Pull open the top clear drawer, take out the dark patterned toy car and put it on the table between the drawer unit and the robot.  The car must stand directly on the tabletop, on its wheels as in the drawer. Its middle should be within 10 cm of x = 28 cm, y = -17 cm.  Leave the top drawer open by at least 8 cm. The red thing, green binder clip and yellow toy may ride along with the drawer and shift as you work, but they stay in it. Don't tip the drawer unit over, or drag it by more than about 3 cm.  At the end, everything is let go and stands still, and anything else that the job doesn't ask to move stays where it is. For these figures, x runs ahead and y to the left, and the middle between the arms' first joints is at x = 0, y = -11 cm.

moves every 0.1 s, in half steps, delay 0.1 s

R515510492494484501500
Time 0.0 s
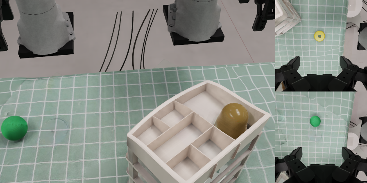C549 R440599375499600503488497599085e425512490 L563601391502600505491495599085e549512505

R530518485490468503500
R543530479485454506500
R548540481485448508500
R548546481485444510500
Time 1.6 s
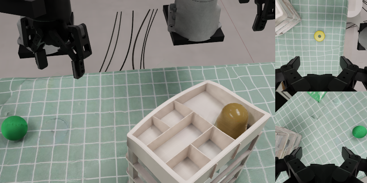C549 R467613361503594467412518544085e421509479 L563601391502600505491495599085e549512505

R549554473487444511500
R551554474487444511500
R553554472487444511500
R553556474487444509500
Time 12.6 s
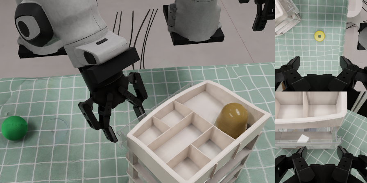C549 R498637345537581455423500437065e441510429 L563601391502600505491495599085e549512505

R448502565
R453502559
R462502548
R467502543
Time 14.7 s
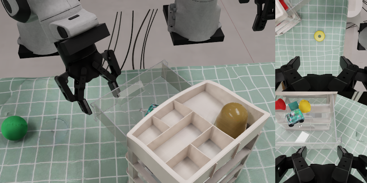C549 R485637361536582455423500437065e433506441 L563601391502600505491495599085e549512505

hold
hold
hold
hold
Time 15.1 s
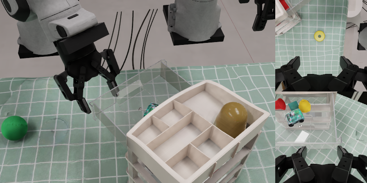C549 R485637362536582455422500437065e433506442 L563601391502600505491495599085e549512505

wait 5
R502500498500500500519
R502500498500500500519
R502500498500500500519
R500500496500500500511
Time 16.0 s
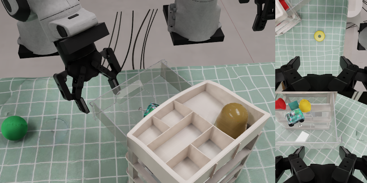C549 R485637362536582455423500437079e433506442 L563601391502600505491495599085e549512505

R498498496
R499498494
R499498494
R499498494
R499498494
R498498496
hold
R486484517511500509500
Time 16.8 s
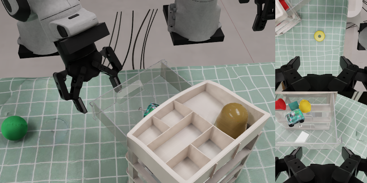C549 R485637362536582455423499437084e432506442 L563601391502600505491495599085e549512505

R474468535522500517500
R481430542526498523500e259528600
R497392546528494523500e216552609
R537372550528482519474e224564578
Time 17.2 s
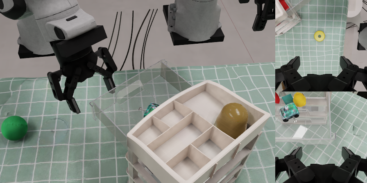C549 R480636362528587460422497437084e424506446 L563601391502600505491495599085e549512505

R572366556529470513474e259568533
R598398543524458505475e342554476
R608438520516450498491
R585482497508458499500
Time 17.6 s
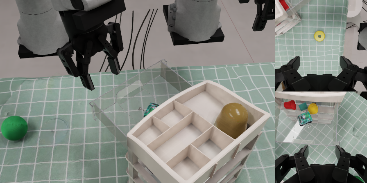C549 R488619366524593473430498429058e397512452 L563601391502600505491495599085e549512505

R575514478504460504500
R570524472501464508500
R568524467499466508500
R558520468497474506500
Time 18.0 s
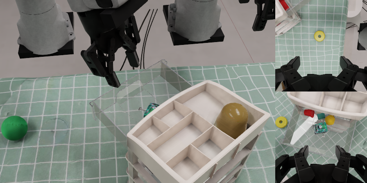C549 R499618365530594482444502417059e396513442 L563601391502600505491495599085e549512505

R546524471497478506500
R533530476496482504500
R524532481496486502500
R520532484496488502500
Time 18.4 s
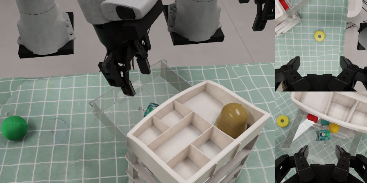C549 R504620362530594485452501412059e403512435 L563601391502600505491495599085e549512505

R520528486498490502500
R520524486498490502500
R520522486496490502500
R520520484496490502500
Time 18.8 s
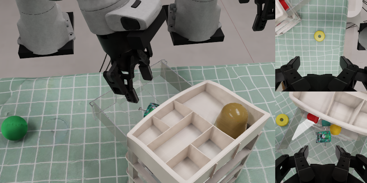C549 R506624361530595487455502411059e407511432 L563601391502600505491495599085e549512505

R517518488496492502500
R513514489496492502500
R511510491494494501500
R509506491494496501500
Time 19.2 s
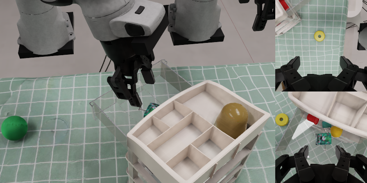C549 R507626360530595488457502410059e409511430 L563601391502600505491495599085e549512505

R509506493494496501500
R507506493496496502500
R507506493496496502500
R507506495
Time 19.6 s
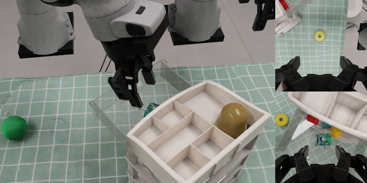C549 R507626360530594488458502409059e410511430 L563601391502600505491495599085e549512505

R504504496
R502502498
hold
hold
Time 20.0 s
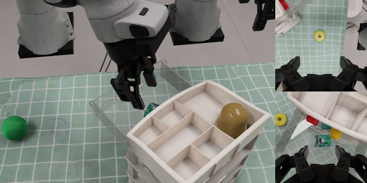C549 R508627359529595486459499409059e413510431 L563601391502600505491495599085e549512505

hold
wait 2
R504514500
R508528497500498498500
R511536495
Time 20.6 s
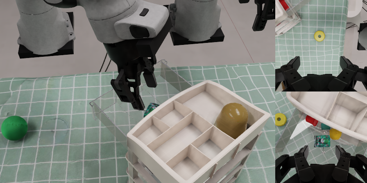C549 R508627359530594486459500409059e414510430 L563601391502600505491495599085e549512505

R511538495
R508534497
R508528497
R507524495
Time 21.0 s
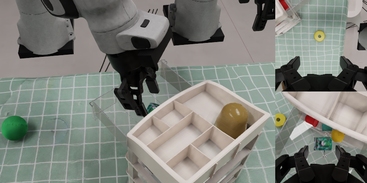C549 R510632358532594487460501408059e417511427 L563601391502600505491495599085e549512505

R505518494
R502518496
R502520496
R502518498
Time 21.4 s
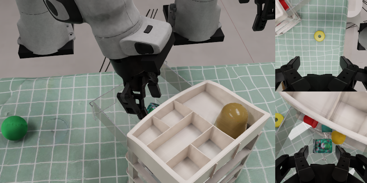C549 R511635358531594487460500408059e421511426 L563601391502600505491495599085e549512505

R502514502
R500508502
R500506504
R498506504
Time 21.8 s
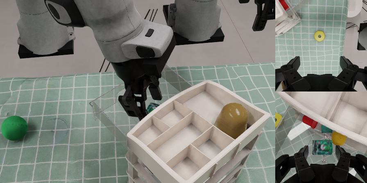C549 R512636357531594487460500408059e422511425 L563601391502600505491495599085e549512505

R498506504
R498506504
R498504504
R498504504
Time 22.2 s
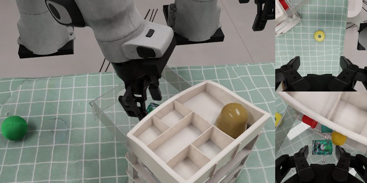C549 R511636357531594486460500408059e423511425 L563601391502600505491495599085e549512505

R498502504
R500502504
R500502504
R500502504
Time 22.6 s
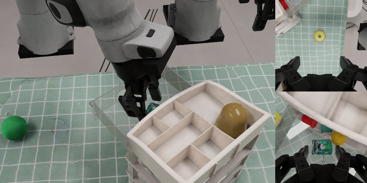C549 R511636357530594486460499408059e424511425 L563601391502600505491495599085e549512505

R500502504
hold
hold
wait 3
R502498500502500500462
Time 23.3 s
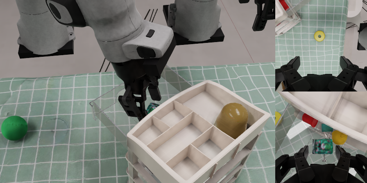C549 R511637358530594486460499408059e424511425 L563601391502600505491495599085e549512505

R502498500502500500462
R502498500502500500463
R500500500502500500479
R500500500502500500479
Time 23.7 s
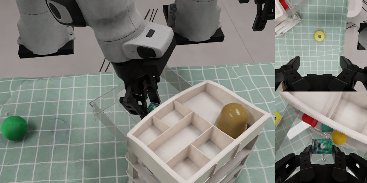C549 R511637358530594486460499408042e424511425 L563601391502600505491495599085e549512505

R500500500502500500479
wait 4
R500484502
R497470506
R495438509
R493410509
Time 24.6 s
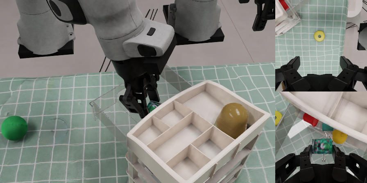C549 R511635358528595487460500408042e422510427 L563601391502600505491495599085e549512505

R491398509
R489394507497498494490
R490420503497498494490
R492450503497498494490
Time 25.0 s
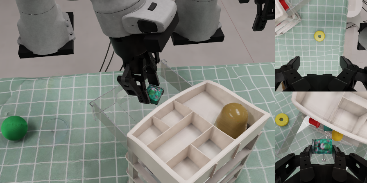C549 R510623360527595488459500409042e414509432 L563601391502600505491495599085e549512505

R494476501496498496490
R496492502
R496498502
R496500502
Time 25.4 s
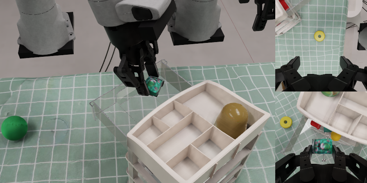C549 R509618360530595488459502409042e408511433 L563601391502600505491495599085e549512505

hold
hold
hold
hold
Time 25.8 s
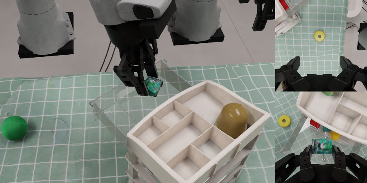C549 R509619360529595487460499408042e408511434 L563601391502600505491495599085e549512505

hold
hold
hold
hold
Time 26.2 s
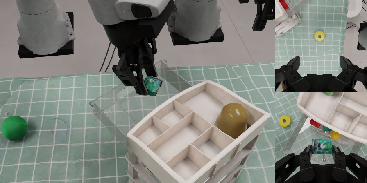C549 R509618360529595487460500408042e407511434 L563601391502600505491495599085e549512505

hold
hold
hold
R491500511500516500490
R481500526500532500490
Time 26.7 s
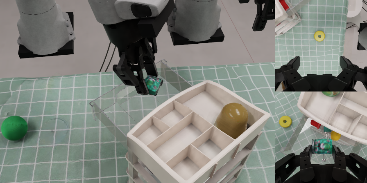C549 R509618361530594486459500409042e407511434 L563601391502600505491495599085e549512505

R471500539500544500490
R467500547500550500490
R464500548500552500490
R462498548502552498490
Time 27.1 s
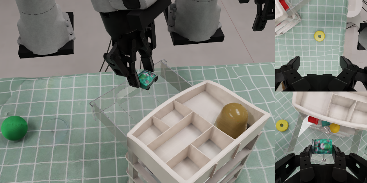C549 R506618365526595480440499420042e406510441 L563601391502600505491495599085e549512505

R462498548502554498490
R460498548502554498490
R458498550502554500490
R458496552502554502490
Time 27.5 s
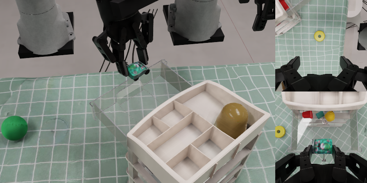C549 R501618372520594473421500439042e404509450 L563601391502600505491495599085e549512505

R456496549502554502490
R456496549502554502490
R456496549502554502490
R454496549502554502490
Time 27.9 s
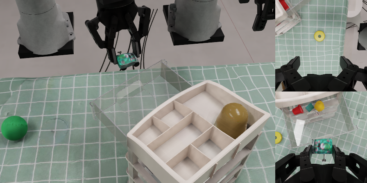C549 R497617379512594469407500464042e401510458 L563601391502600505491495599085e549512505

R456498549502554502490
R456500549502556502490
R458508548504556500490
R462518548504556500490
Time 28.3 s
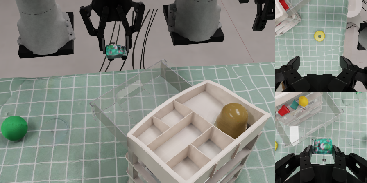C549 R491617386503594465400500491042e398512465 L563601391502600505491495599085e549512505

R469546543506556499490
R473570539506556501490
R481592528508550501490
R492606517510542501490
